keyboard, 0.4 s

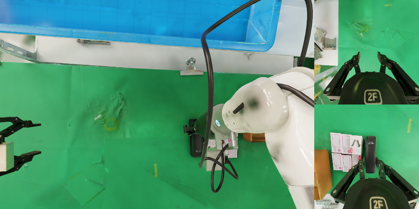R 185 659 -95, 2 97 -25, -100 1 -5, 40. L -253 547 -91, 43 90 1, 1 1 -100, 64. Camera 679, 9 100 -1, 100 -9 0

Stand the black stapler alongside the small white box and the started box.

R> d6 r7 w1 x1
